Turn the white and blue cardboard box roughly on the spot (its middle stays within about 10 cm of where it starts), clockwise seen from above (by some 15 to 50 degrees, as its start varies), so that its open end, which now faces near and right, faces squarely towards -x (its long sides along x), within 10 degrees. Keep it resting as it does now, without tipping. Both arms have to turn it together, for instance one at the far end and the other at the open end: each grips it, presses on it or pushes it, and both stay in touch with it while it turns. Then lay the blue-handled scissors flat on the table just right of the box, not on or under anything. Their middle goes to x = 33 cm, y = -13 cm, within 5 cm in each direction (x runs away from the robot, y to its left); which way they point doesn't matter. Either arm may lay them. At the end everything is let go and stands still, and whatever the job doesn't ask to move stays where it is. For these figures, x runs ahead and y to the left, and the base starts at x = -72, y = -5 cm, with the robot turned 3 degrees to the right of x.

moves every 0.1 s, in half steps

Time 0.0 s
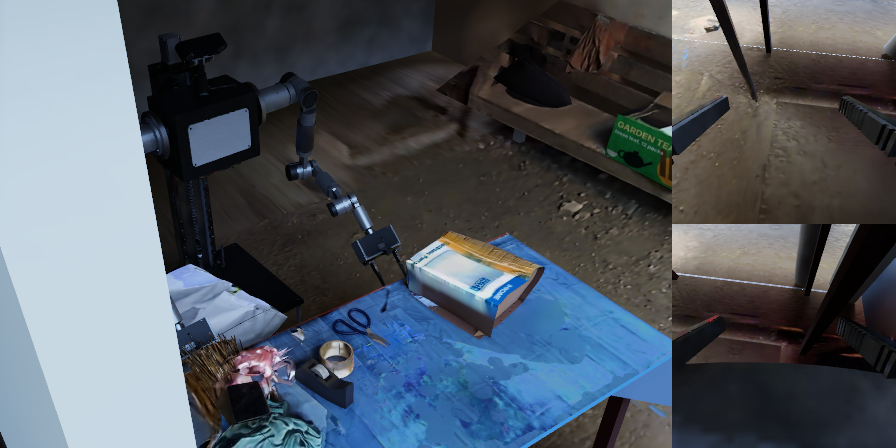C534 R410861581547568444424500435092e325818675 L548872712546567442423498437092e471821816 E500534

R503482505500498500460 L500482497500504500460
R506458508498498499460 L507460498498508499460
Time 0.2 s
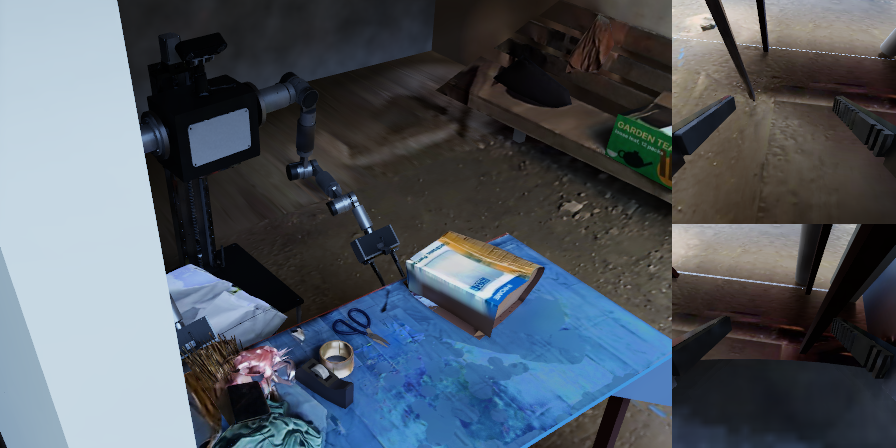C534 R410859582548569445425500434076e325818675 L547871712544567441422497438076e473820817 E500534

R518436522497496497460 L507436488497514497460
R528420538497492497460 L505418481497518497460
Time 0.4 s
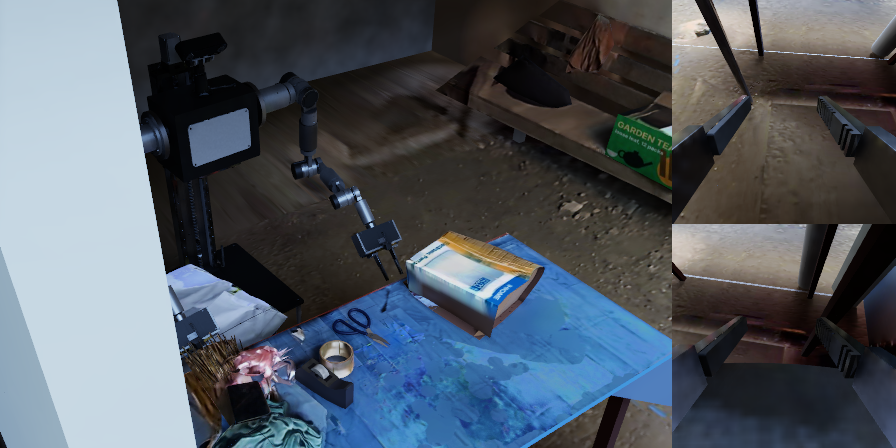C534 R413852585550568445426500433050e326818675 L547864710541567437418496443049e479819820 E500534

R538406552497490495460 L507398472495524496460
R545400562497492495460 L506388464495526496460
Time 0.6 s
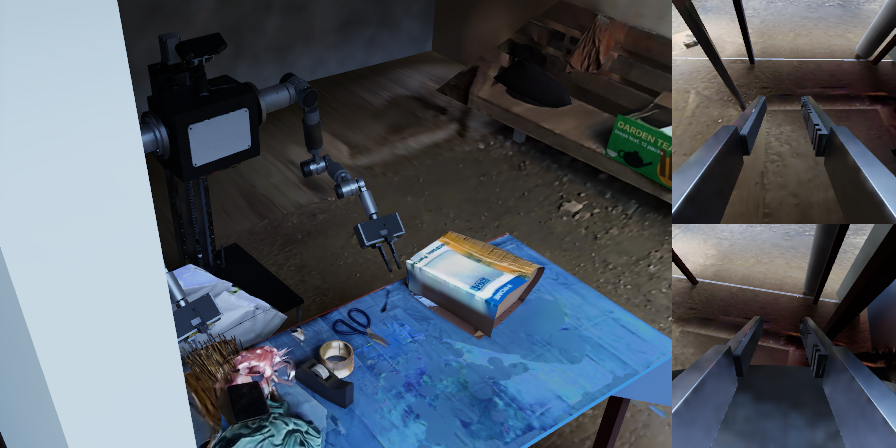C534 R417842590553566447428501430024e328818676 L546853707535565433413496451023e488817821 E500534

R549400569495490496470 L507384459495526496471
R552398569495490496483 L507384459494528495484
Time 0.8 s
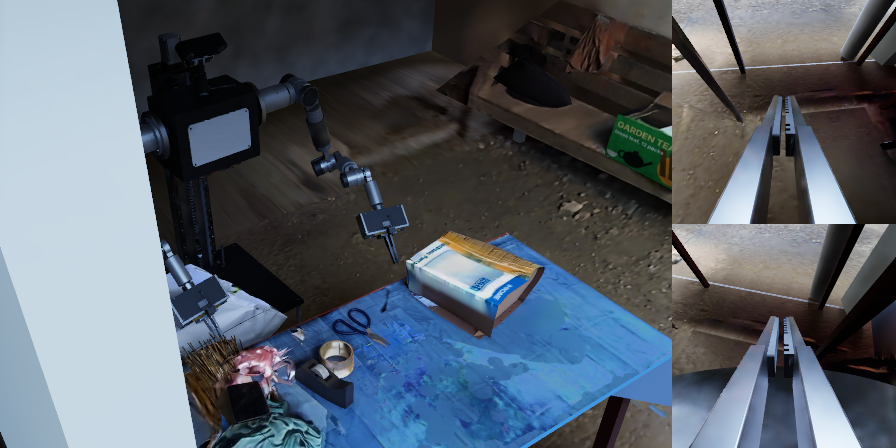C534 R422832598555565448431500427002e333818677 L546842702528564428408495460002e498813820 E500534

R551400570497490495500 L507384457494528495500
R553400572497490495500 L507382457495526496500
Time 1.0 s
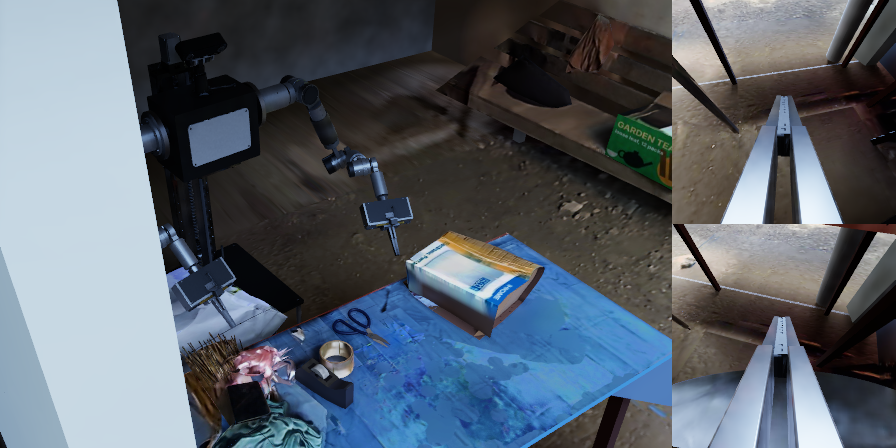C534 R428822606558564450434501425000e339817677 L546831698521563425405495470000e508808819 E500534

R553402572497490495500 L507382457495526496500
R554400573495490496500 L506380455494526495500
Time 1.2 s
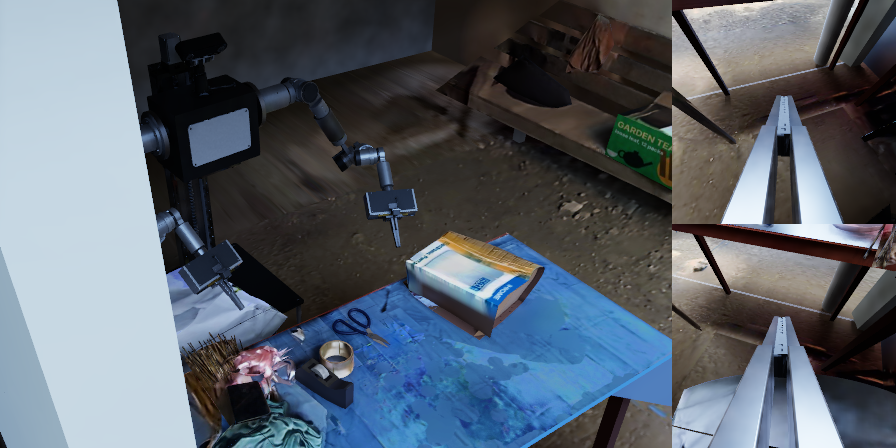C534 R434812614561563451437501422000e346815676 L546819693514561422402496480000e517801815 E500534

R553400574495490496500 L506382455494526495500
R553402574497490495500 L507382454493528496500
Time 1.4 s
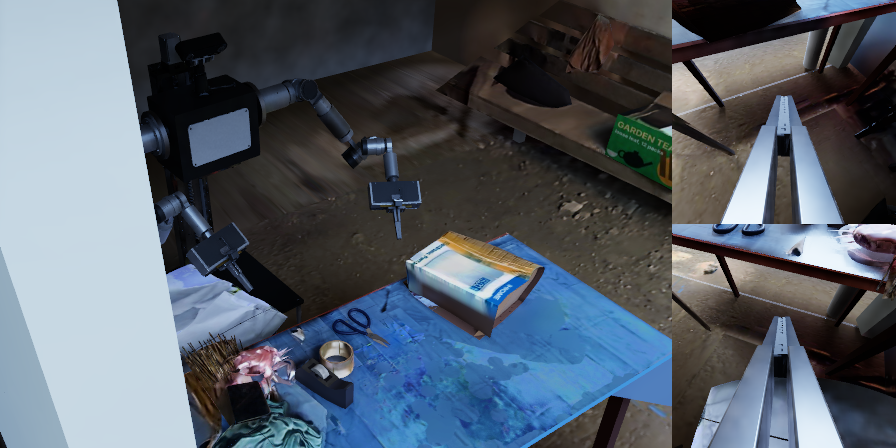C534 R439802622563561453440500420000e354811676 L546808688506559420401496490000e525793811 E500534

R553402572497490495500 L506380455494528498500
R554402573497490495500 L504378454494526498500
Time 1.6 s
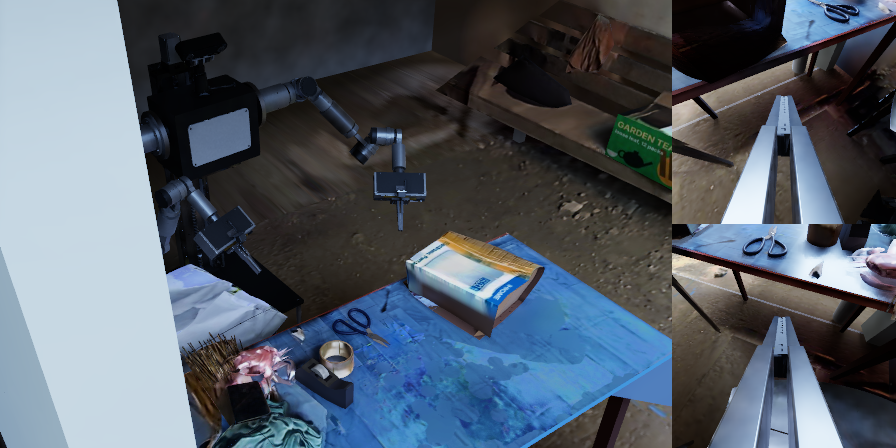C534 R445792630566560455443501418000e362807676 L546796683498558419400497500000e531785806 E500534

R548408568497492495500 L503388458493524496500
R543416561497492495500 L502398463493522496500
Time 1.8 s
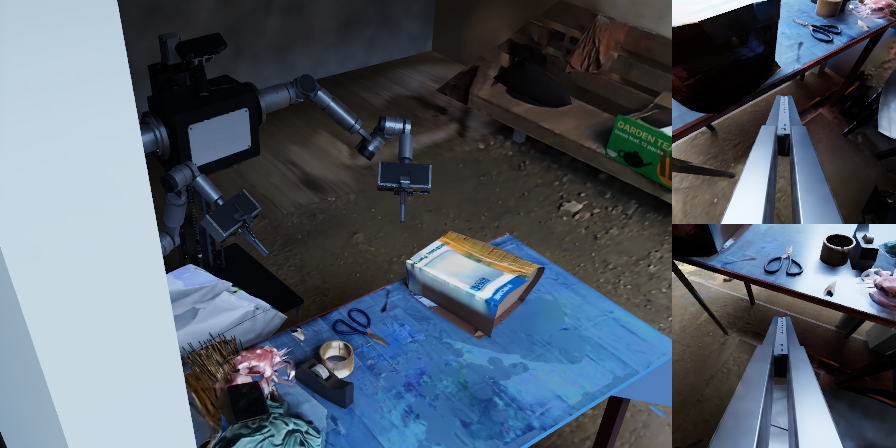C534 R450783637569558456446501416000e370802676 L546786679491557418400498509000e535778801 E500534

R536430550497492495500 L501414470495518496500
R528440541497494497500 L502424476497516497500
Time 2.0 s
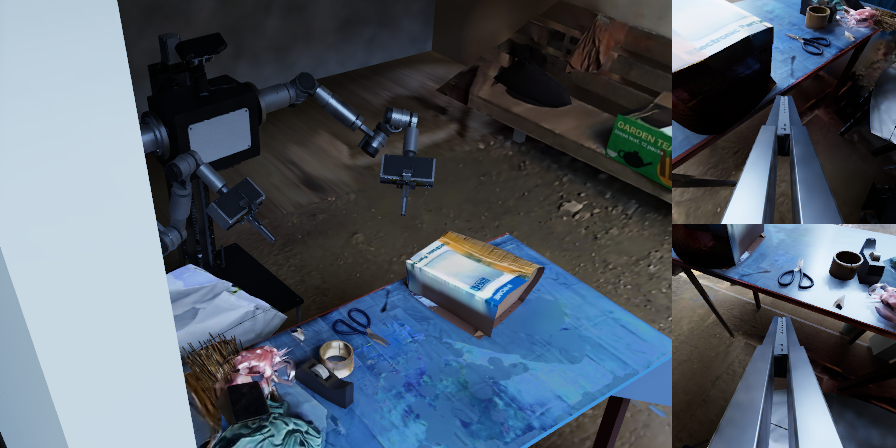C534 R454776642571557458449500414000e375797677 L546778676486556418401498516000e537772796 E500534

R518454528 L503444484496512499500
R512464517500498497500 L502454488496508499500
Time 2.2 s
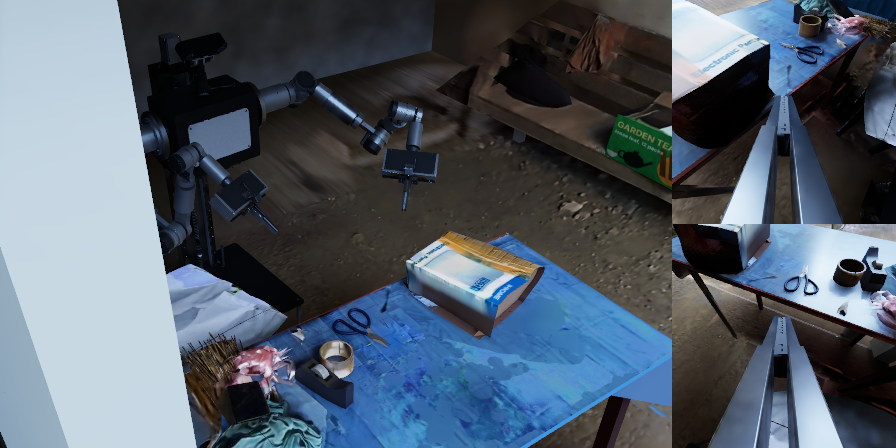C534 R456772645571557459450500414000e378794677 L546774675483555419402499520000e538769793 E500534

R505480507 L501476496
R500494500 L503486500
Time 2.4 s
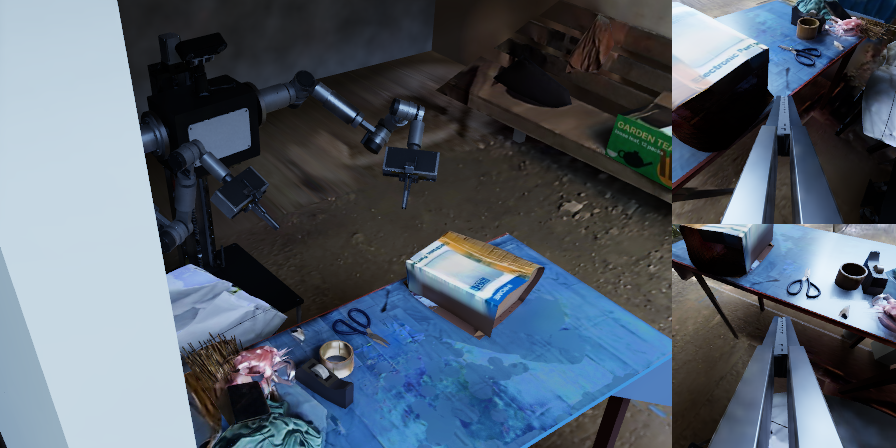C534 R456771646572556459450500413000e379793677 L546772674482555419402499521000e538767792 E500534

L504494501
L504494501
L503494503
L503494503
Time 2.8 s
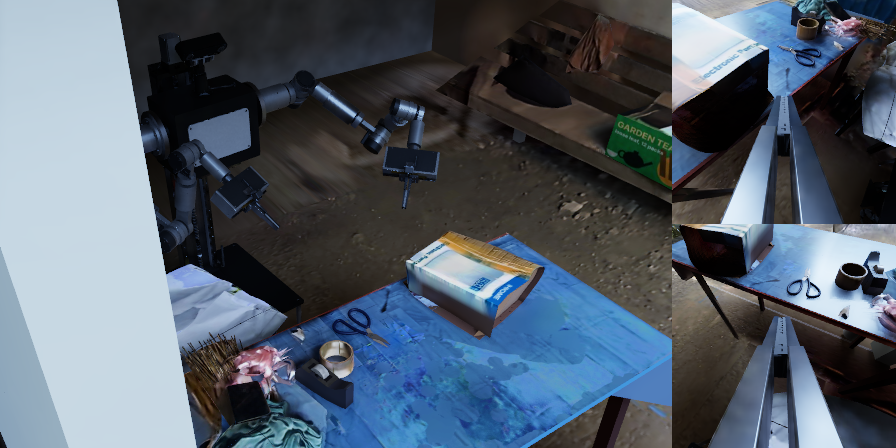C534 R456771646572556459450500413000e379793677 L546772674482555418402499521000e538767792 E500534

L503496500
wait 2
B505501502
B509503503
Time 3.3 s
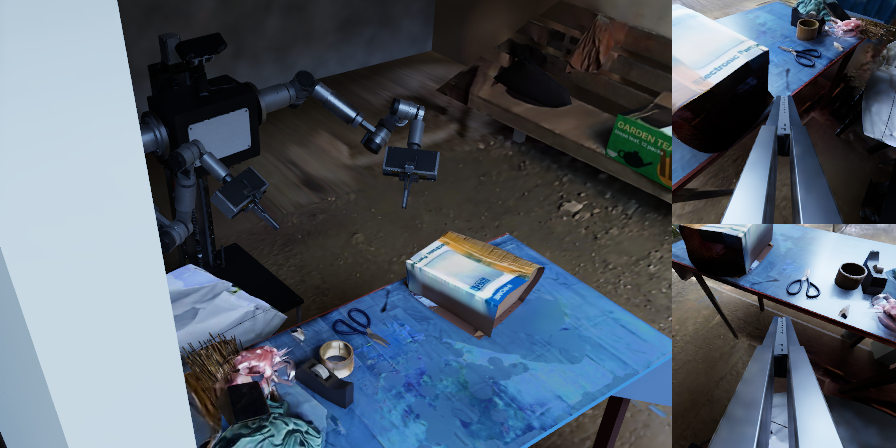C534 R456771645572556459450500413000e380793677 L546772674482555418402499521000e538767792 E500534

B514504503
B517505503
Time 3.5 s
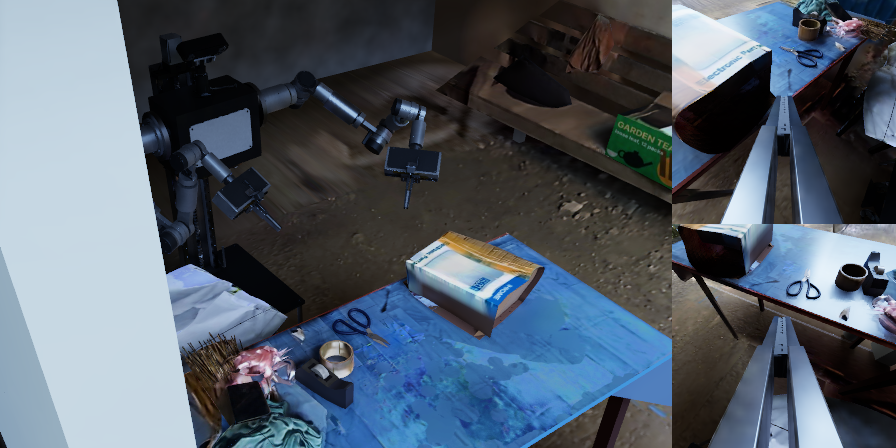C534 R458771644572556459450500413000e381793676 L548772673482555418402499521000e539767791 E500534

B518506503
B518506503
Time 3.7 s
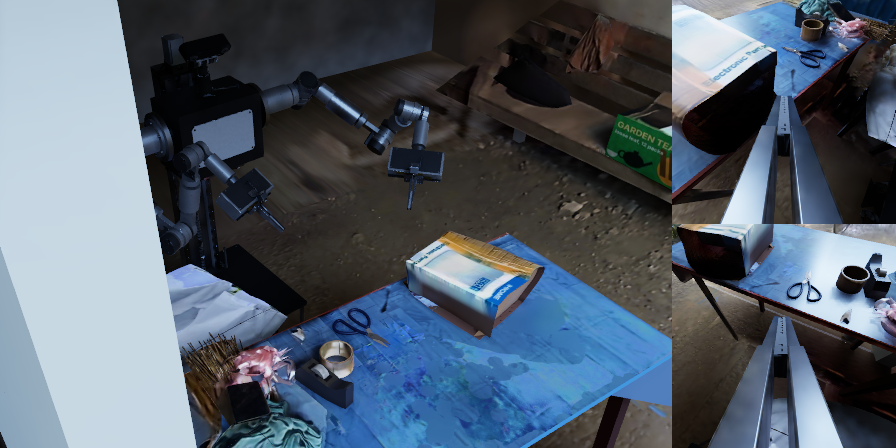C534 R461771643572556459451500413000e384793674 L550772672482555418402499520000e541767790 E500534

B518506503
B518506503
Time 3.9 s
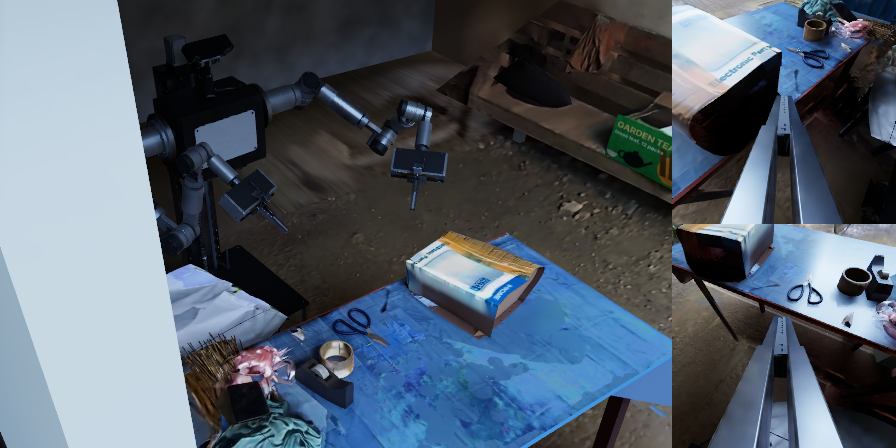C534 R463771642572556459451500413000e386793673 L553772671483555418402499520000e543767789 E500534

B518506503
B518506504
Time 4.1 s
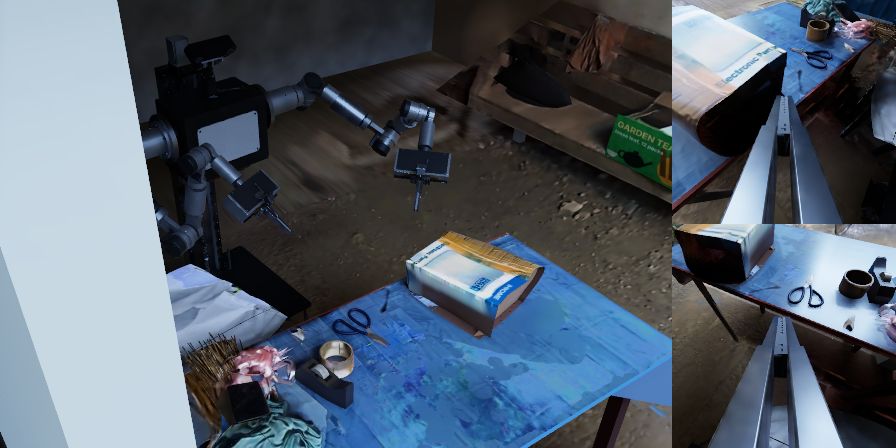C534 R465771641572556460451500413000e388793671 L555772671483555418402499520000e545767788 E500534

B518506504
B518506504
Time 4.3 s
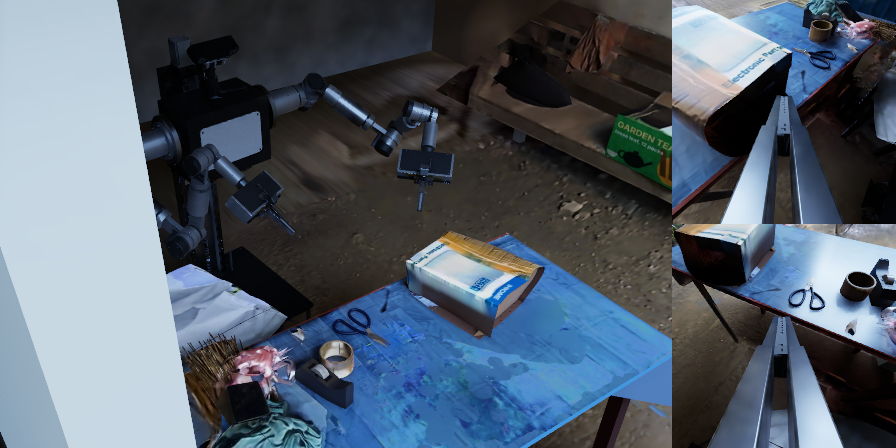C534 R468771640572556460451500413000e391793670 L558772670483555418402499519000e547767787 E500534

B518506504
B518506503
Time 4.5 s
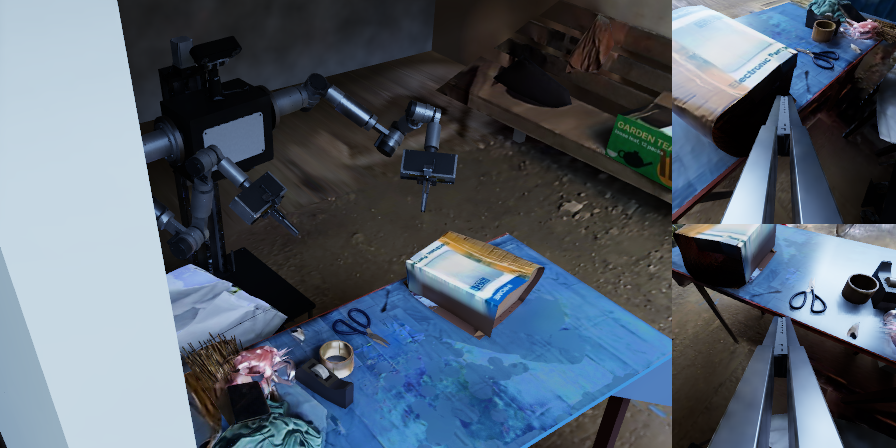C534 R471771639572556460452500412000e393793669 L560772669484555418402499519000e549767787 E500534

B518506503
B518506503
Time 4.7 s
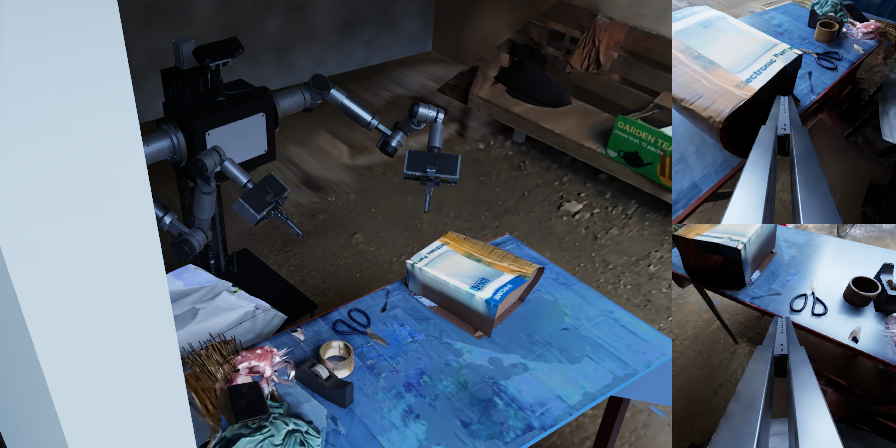C534 R473771637572556460452500412000e396793667 L562772668484555418402499519000e551767786 E500534

B518506503
B518506504
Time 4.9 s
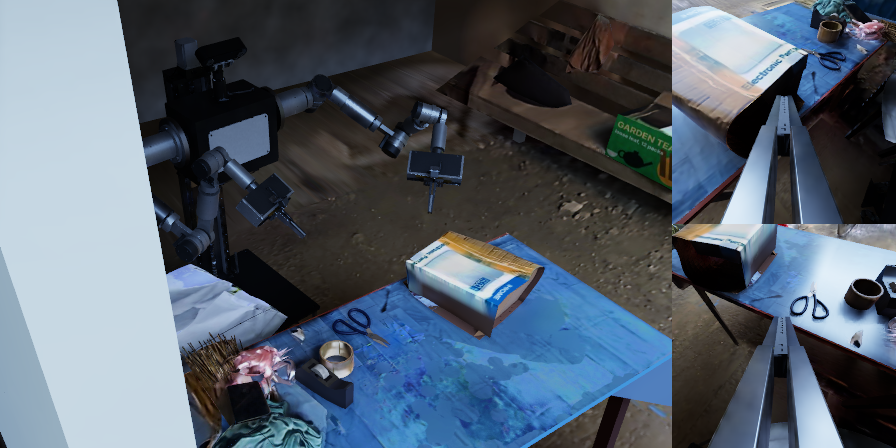C534 R476771636573556461452500412000e398793666 L565772667484555418402499518000e553767785 E500534

B518506504
B518506504
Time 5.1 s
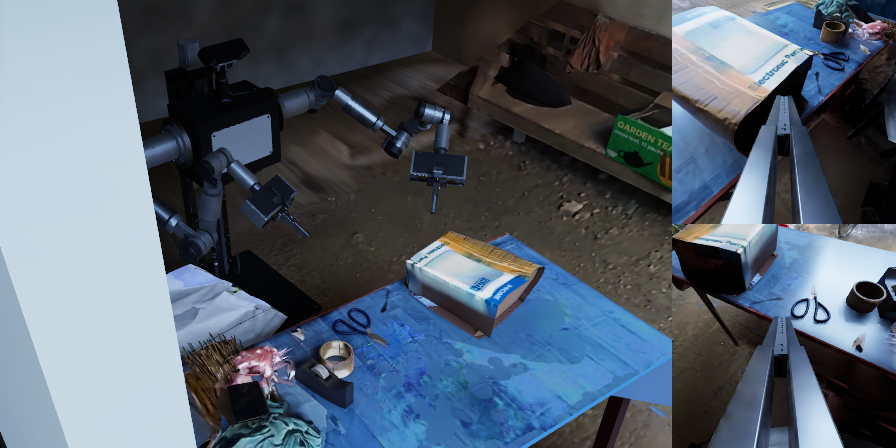C534 R478771635573556461453500412000e400793664 L567771667484555418402499518000e555767784 E500534

B518506504
B517506503
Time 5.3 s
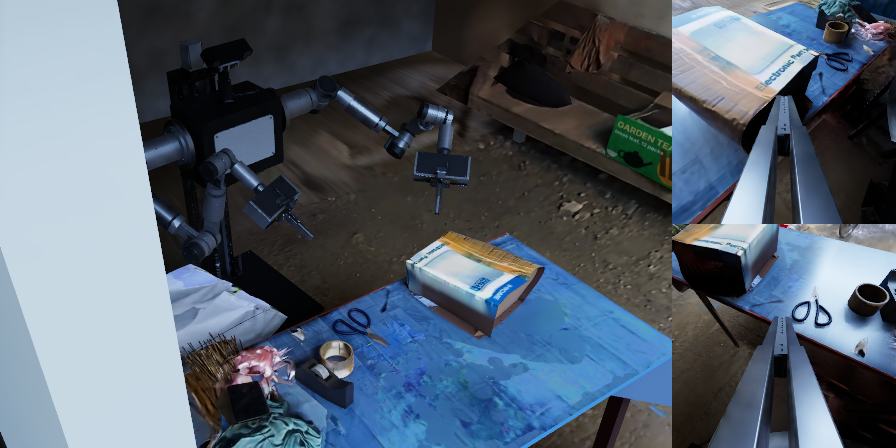C534 R481771634573556461453500412000e403793663 L570771666485555418402499518000e557767783 E500534

B517506503
B517506503
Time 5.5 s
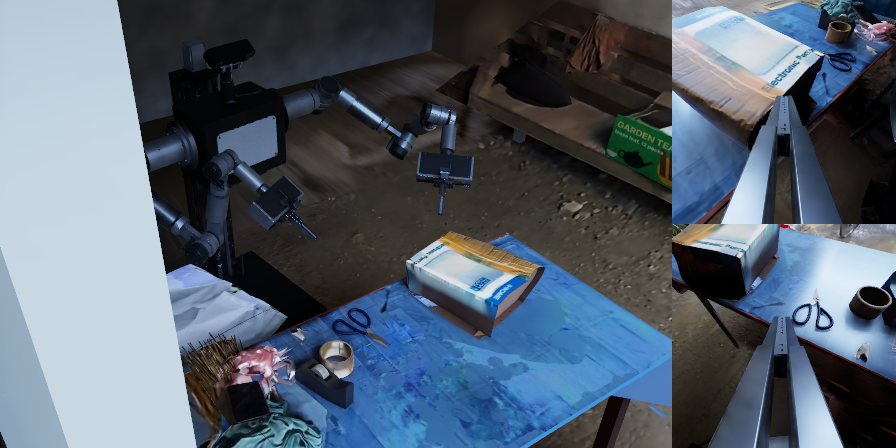C534 R483771633573556461453500412000e405793662 L572771665485555418402499517000e559767783 E500534

B518506503
B518507504
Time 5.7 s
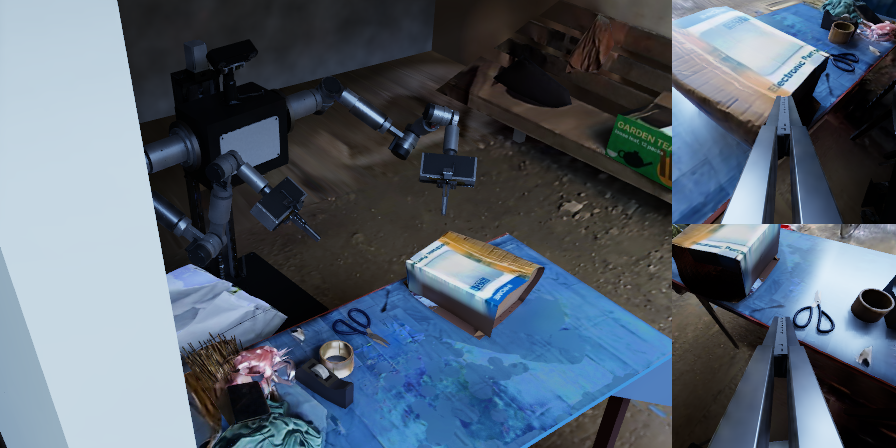C534 R486771632573556462454500411000e408793661 L574771664485555418401499517000e561767782 E500534

B518507504
B518507503
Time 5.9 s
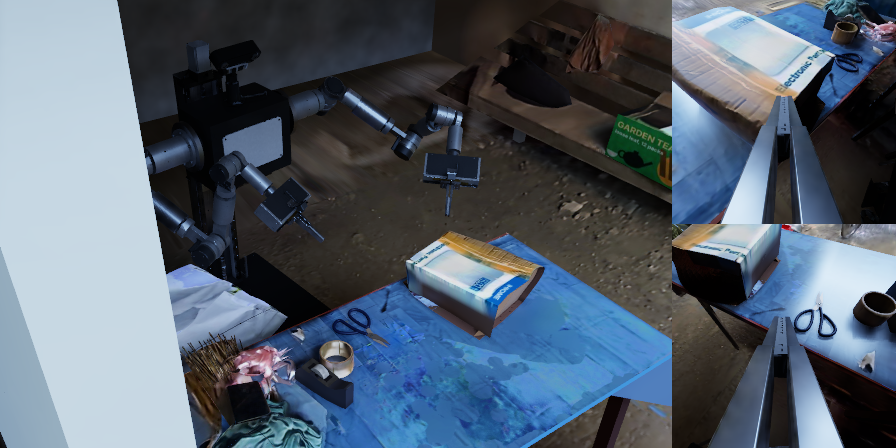C534 R488771631573556462454500411000e410793659 L577771664486555418401499517000e563767781 E500534

B518506503
B518506503
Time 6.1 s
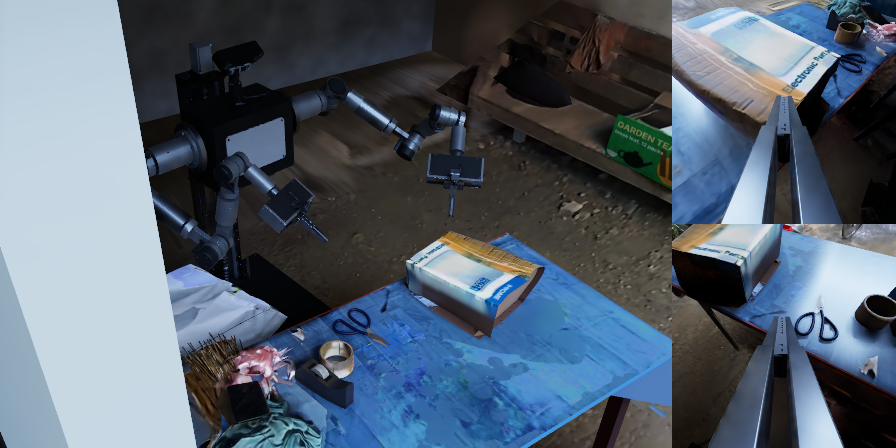C534 R491771630573556462454500411000e413793658 L579771663486555418401499516000e565767780 E500534

B518506504
B518506504
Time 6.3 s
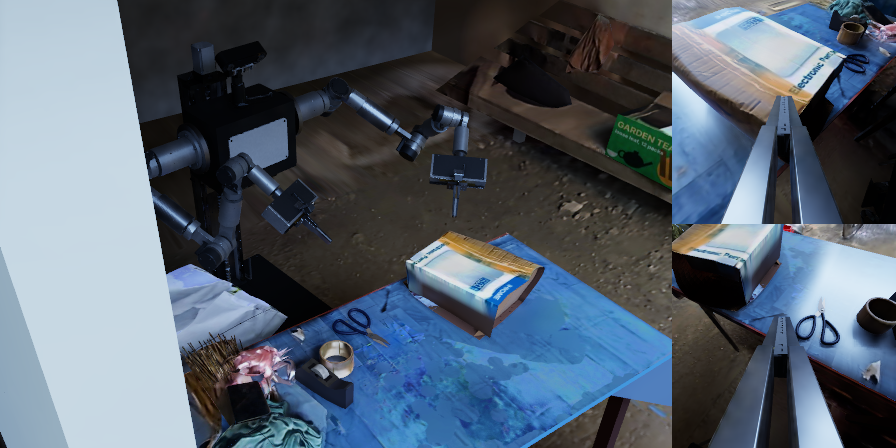C534 R493771629574556462454500411000e415793657 L582771662486555417401499516000e568767779 E500534

B518506504
B518506503
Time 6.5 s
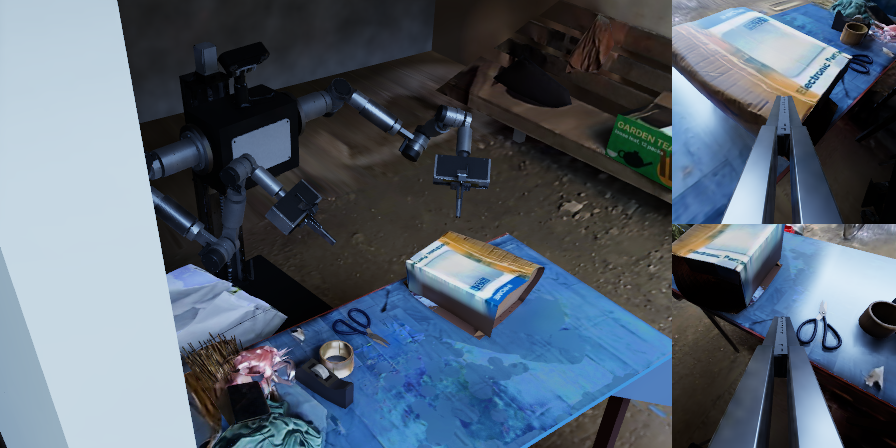C534 R496771628574556463455500411000e418793655 L584771662486555417401499516000e570767779 E500534

B518506503
B518506503
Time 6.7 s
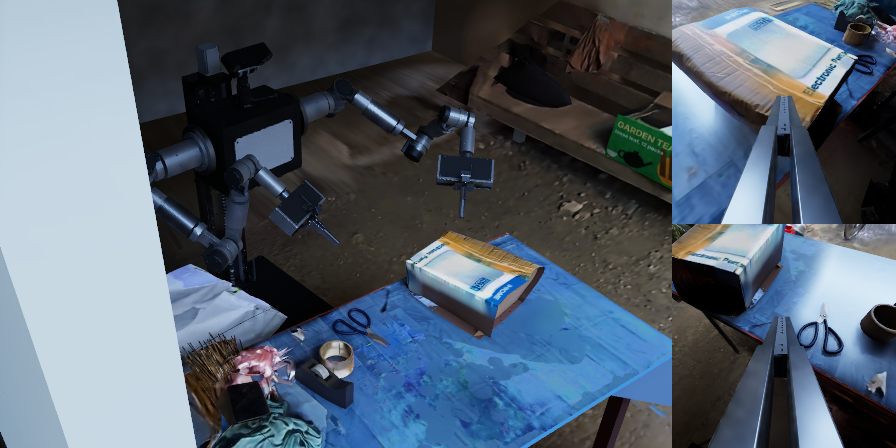C534 R499771627574556463455500411000e420793654 L587771661487555417401499515000e572767778 E500534

B518506504
B518506504
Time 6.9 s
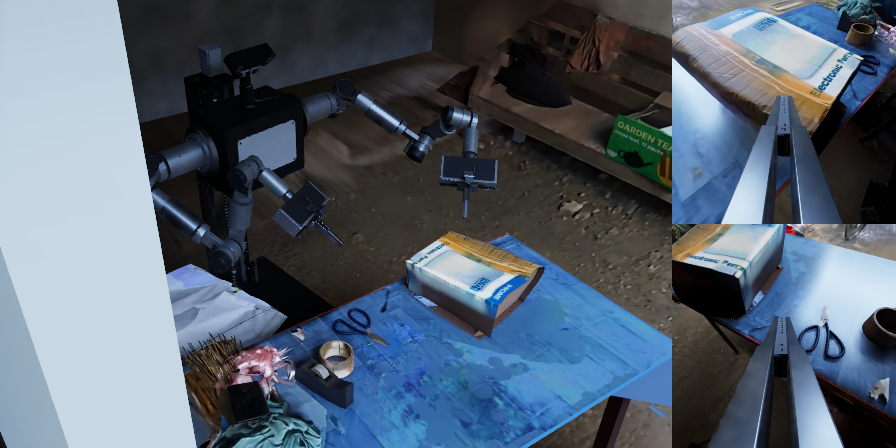C534 R501771626574556463455500410000e423793653 L589771660487555417401499515000e574767777 E500534

B518506503
B518506503
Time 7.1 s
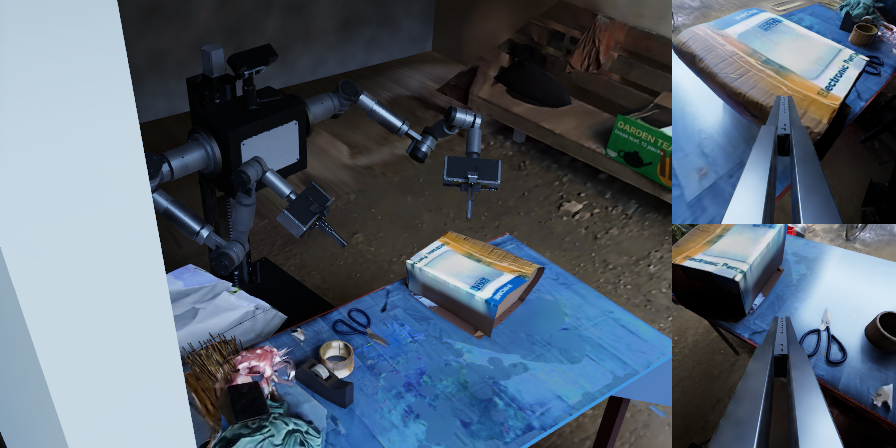C534 R504771625574556463456500410000e425793652 L592771660487555417401499515000e576767776 E500534

B518506503
B518506503
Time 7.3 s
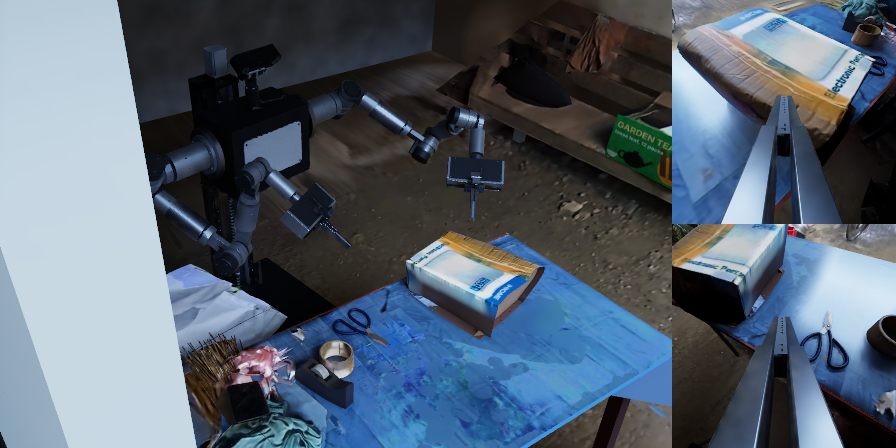C534 R506771624574556464456500410000e428793650 L594771659488555417401499514000e578767776 E500534

B518506504
B518506504
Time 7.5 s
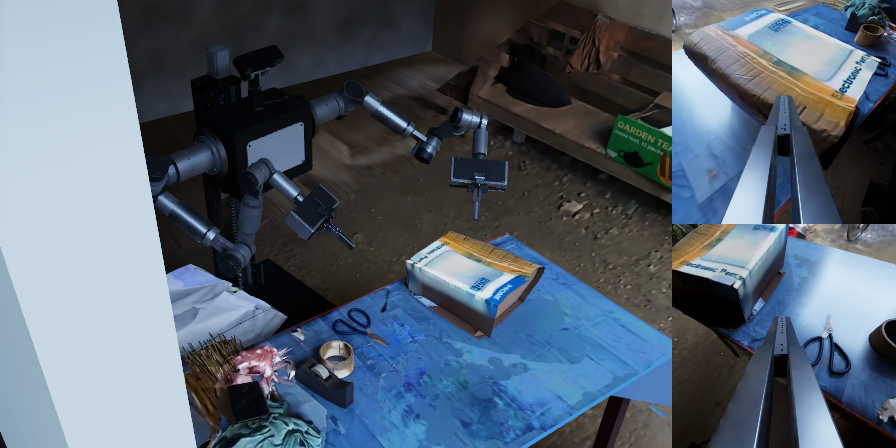C534 R509771623574556464456500410000e430793649 L597771658488555417401499514000e580767775 E500534

B518506504
B518506503
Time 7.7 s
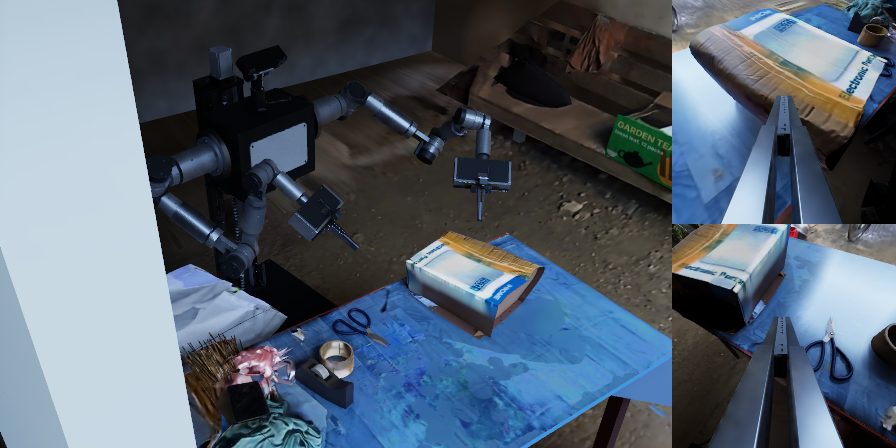C534 R512771622574556464457500410000e433793648 L599771658488555417401499514000e582767774 E500534

B518506503
B518506504
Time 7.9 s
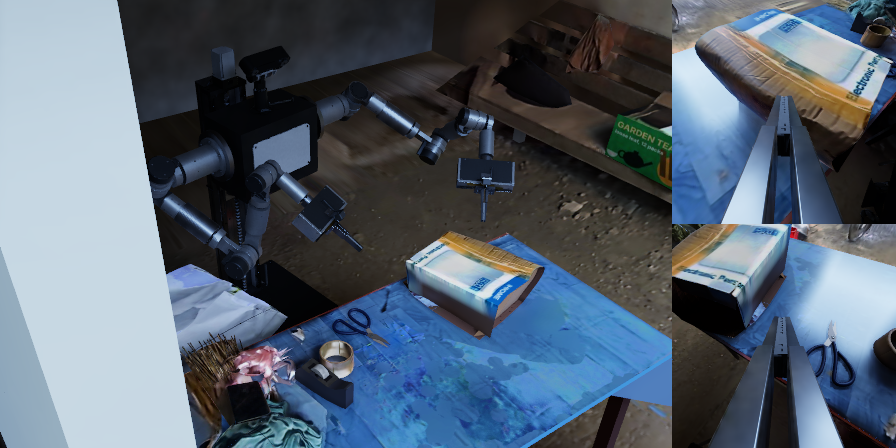C534 R514771621575556464457500410000e435793647 L602771657488555417401499513000e584767773 E500534

B518506504
B518506503
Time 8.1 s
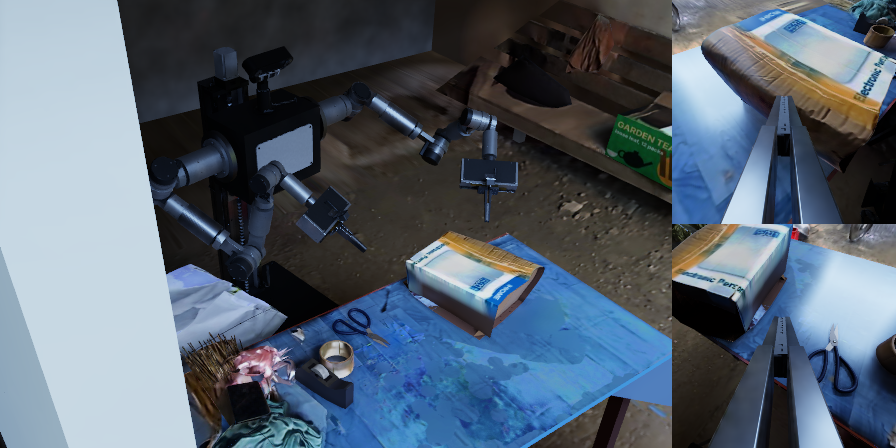C534 R517771620575556465457500410000e438793645 L604771656489555417401499513000e586767773 E500534

B518506503
B517506503
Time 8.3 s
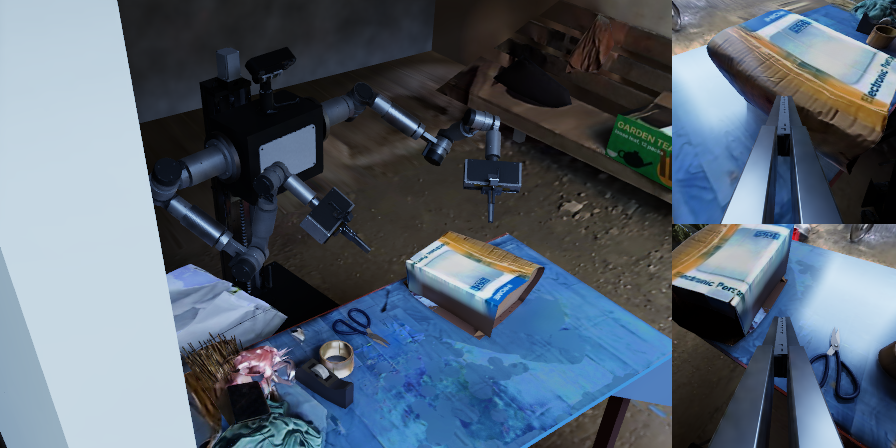C534 R519771619575556465458500409000e440793644 L606771655489555417401499513000e588767772 E500534

B517506503
B518506504
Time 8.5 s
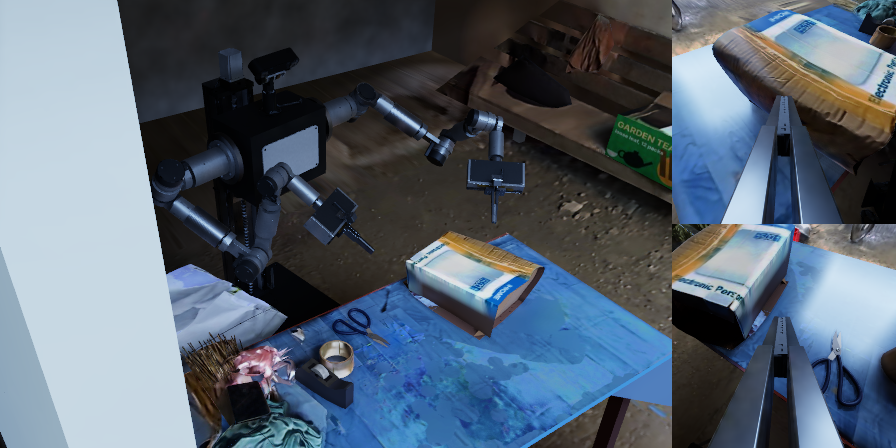C534 R522771618575556465458500409000e442793643 L609771655489555417401499512000e590767771 E500534

B518506504
B518506504
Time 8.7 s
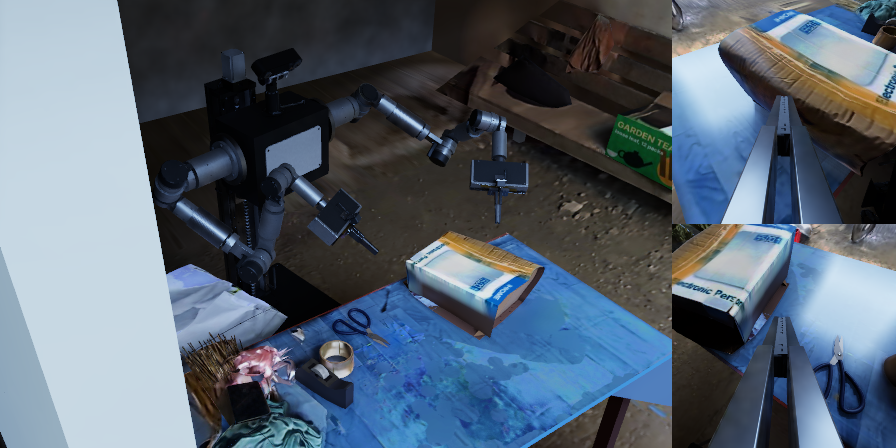C534 R524771617575556466458500409000e445793642 L611771654490555417401499512000e592767771 E500534

B518506504
B518506503
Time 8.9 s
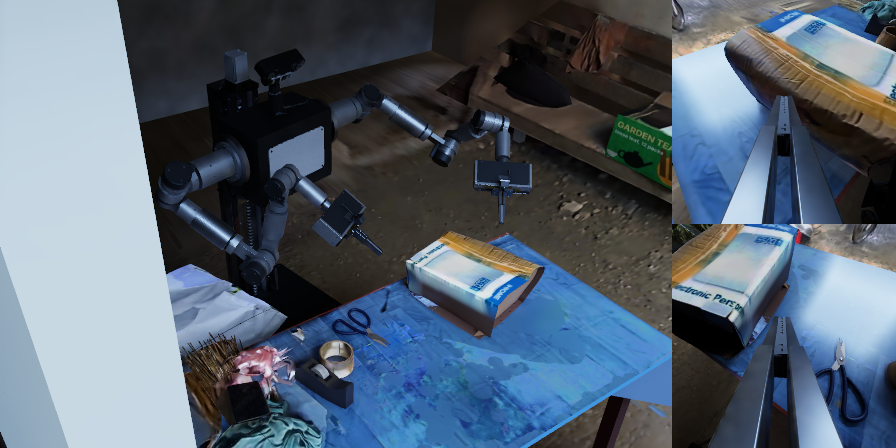C534 R527771617575556466459500409000e448793641 L614771654490555417401499511000e594767770 E500534

B518506503
B518506503
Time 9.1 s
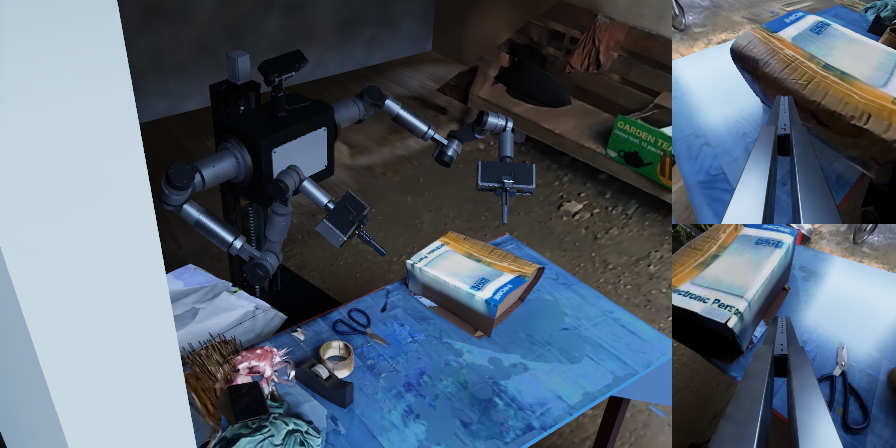C534 R530771616575556466459500409000e450793639 L616771653490555417401499511000e596767769 E500534

B518506503
B518506504
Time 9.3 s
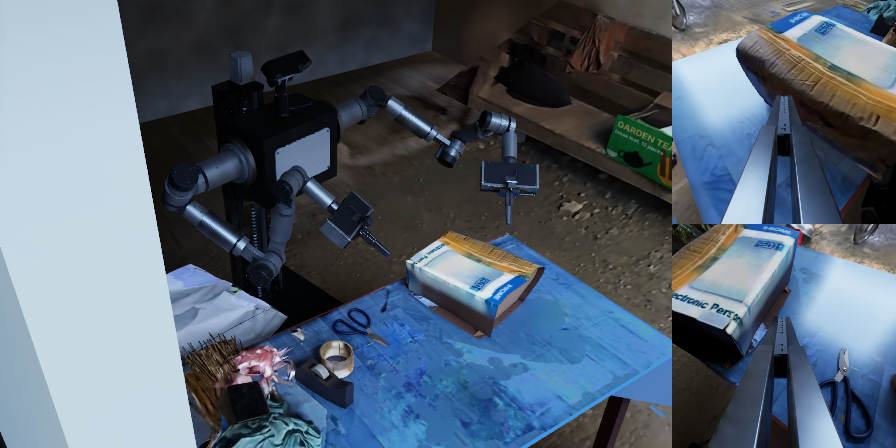C534 R532771615575556466459500409000e452793638 L619771652490555417401499511000e598767769 E500534

B513505503
B508504502
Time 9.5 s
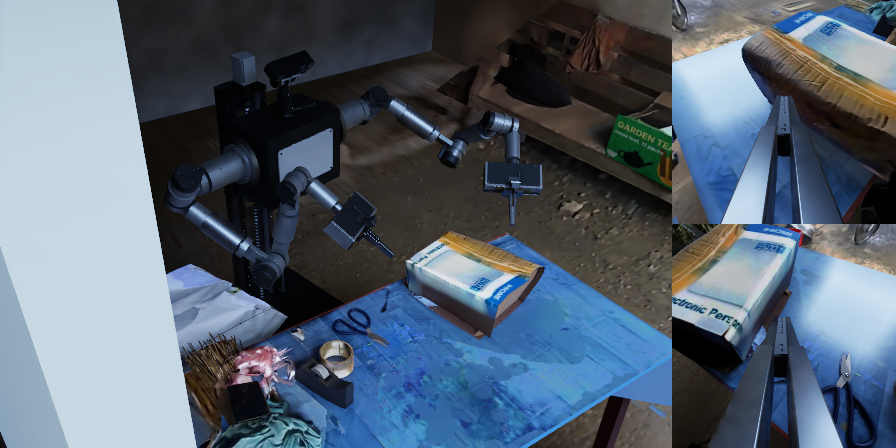C534 R534771614576556467459500409000e455793637 L621771652491555417401499511000e600767768 E500534

hold
hold
